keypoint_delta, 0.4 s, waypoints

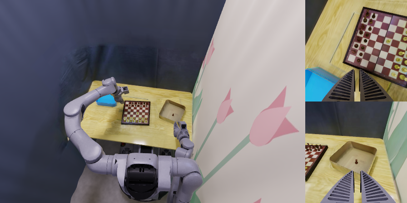R 223 1207 594, -4 60 80, 100 2 3, 16. L -224 1234 805, 13 97 18, 31 14 -94, 11. Camera 1333, 2 83 55, 100 -3 0

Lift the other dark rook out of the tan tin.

R488528578474506488483507497 L500500500501501496498500504
